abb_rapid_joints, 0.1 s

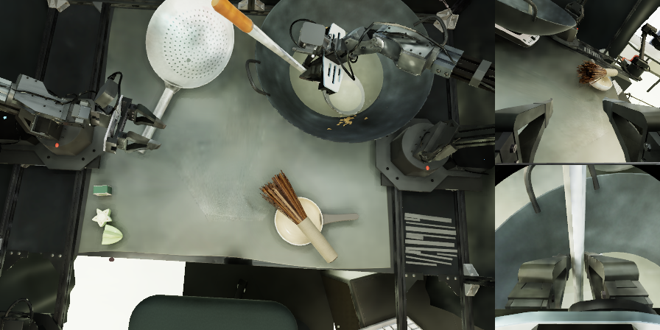R joints -31 -20 37 21 42 -37, 140 -142 182, 7 58 -81, 100 -10 1, 12. L joints -6 -45 84 2 -26 -28, -29 194 156, -11 -97 -21, -88 0 47, 54. Camera -284 -27 1012, 22 1 -98, 6 -100 1
T_ROB_R: MoveAbsJ [-31.4,-20.1,37.1,20.5,41.9,-37.1], vmax, fine, tool0;
T_ROB_R: g_MoveTo 12.2;
T_ROB_L: MoveAbsJ [-6.4,-44.8,84.5,2.4,-26.3,-28.5], vmax, fine, tool0;
T_ROB_L: g_MoveTo 54.4;

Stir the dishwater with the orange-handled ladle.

T_ROB_R: MoveAbsJ [-27.7,-14.9,33.4,19.1,39.6,-33.9], vmax, fine, tool0;
T_ROB_R: g_MoveTo 8.2;
